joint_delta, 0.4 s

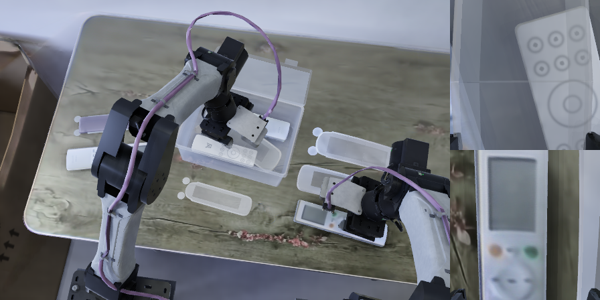R joints -8 79 44 -53 -18 -88, 216 -207 83, 7 30 -95, 99 -15 3, 57. L joints -20 125 94 -59 17 95, 370 43 57, -10 -28 -95, -91 41 -2, 57. Camera -13 15 949, 36 5 -93, 13 -99 0

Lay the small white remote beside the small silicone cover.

R595508698323501605499 L541438697246503516487
